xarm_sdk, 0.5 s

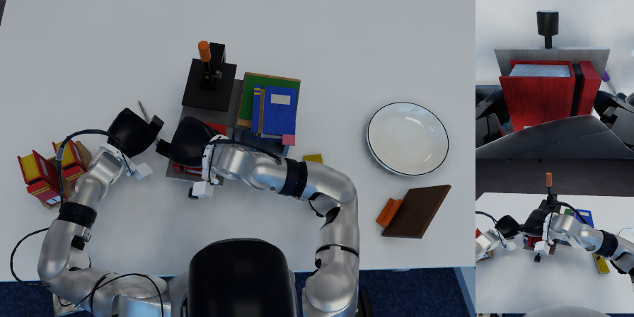R 287 75 117, 21 -3 -98, 19 98 1, 91, tips -19 28 129, -22 133 127, -49 43 59. L 371 208 43, 47 14 -87, 58 -80 18, 29, tips 7 63 126, 9 100 133, 46 40 57. Camera 1 0 849, 36 -1 -93, -2 -100 0
right.set_servo_cartesian([287.2, 74.7, 117.0, 179.6, 12.3, 169.2])
right.set_gripper_position(798)
right.move_thumb(-18.8, 28.2, 128.6)
right.move_index(-21.6, 133.2, 127.1)
right.move_middle(-49.1, 43.1, 59.4)
left.set_servo_cartesian([370.5, 208.5, 42.9, 168.6, -27.2, 41.1])
left.set_gripper_position(250)
left.move_thumb(7.5, 63.3, 126.3)
left.move_index(8.7, 99.7, 133.2)
left.move_middle(45.7, 40.0, 57.4)

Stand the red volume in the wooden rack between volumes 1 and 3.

right.set_servo_cartesian([289.4, 76.0, 121.5, 179.3, 13.6, 169.1])
right.set_gripper_position(850)
right.move_thumb(-18.7, 28.9, 128.7)
right.move_index(-21.4, 132.5, 127.2)
left.set_servo_cartesian([370.3, 208.6, 42.6, 168.6, -27.2, 41.1])
left.set_gripper_position(302)
left.move_thumb(7.3, 64.1, 126.2)
left.move_index(8.5, 98.9, 133.0)
